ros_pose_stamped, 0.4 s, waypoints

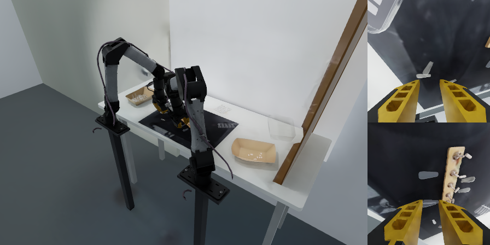R 230 0 27, 20 -9 -98, 93 -29 21, 28. L 253 181 26, -5 -11 -99, -21 -97 12, 35. Camera -539 -682 777, 61 54 -58, 66 -75 -1
right_pose: {position: {x: 0.2298, y: 0.0001, z: 0.0266}, orientation: {x: 0.801, y: 0.589, z: 0.055, w: 0.094}}
right_gripper: {position: 0.0279}
left_pose: {position: {x: 0.2526, y: 0.1813, z: 0.0258}, orientation: {x: 0.992, y: -0.109, z: -0.019, w: 0.060}}
left_gripper: {position: 0.0353}

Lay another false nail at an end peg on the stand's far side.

right_pose: {position: {x: 0.2298, y: -0.0004, z: 0.0220}, orientation: {x: 0.800, y: 0.590, z: 0.055, w: 0.096}}
right_gripper: {position: 0.0240}
left_pose: {position: {x: 0.2597, y: 0.1901, z: 0.0245}, orientation: {x: 0.993, y: -0.108, z: -0.014, w: 0.046}}
left_gripper: {position: 0.0348}
